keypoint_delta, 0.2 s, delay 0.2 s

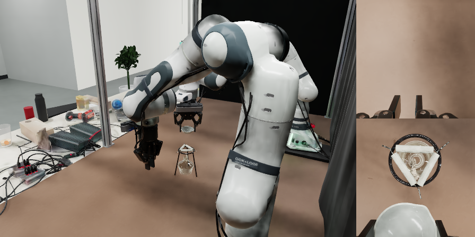R 47 555 1277, -1 100 4, -100 -1 -4, 67. L -110 556 938, 2 100 -4, 63 2 77, 21. Camera 757, 0 36 93, 100 0 0

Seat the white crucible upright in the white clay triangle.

R482511472460499495542501484 L488505464497498505500501514
